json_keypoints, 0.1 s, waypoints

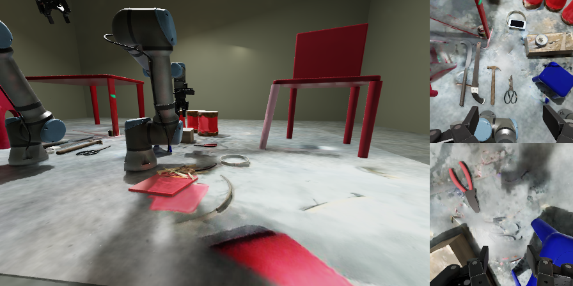R 384 -403 218, -1 -1 -100, -92 40 0, 57. L 172 169 707, 38 -1 -93, 0 -100 0, 88. Camera -838 -757 312, 97 10 -21, 11 -99 1
{"right": {"points": [385.1, -401.1, 338.3, 419.6, -418.4, 218.3, 348.6, -387.4, 218.4]}, "left": {"points": [127.3, 170.1, 818.2, 172.1, 115.6, 707.2, 172.6, 223.2, 706.7]}}

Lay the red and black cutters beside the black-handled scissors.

{"right": {"points": [395.1, -422.9, 316.8, 430.6, -437.3, 196.6, 357.1, -411.3, 197.1]}, "left": {"points": [127.1, 170.2, 817.9, 171.9, 115.6, 707.0, 172.4, 223.2, 706.5]}}
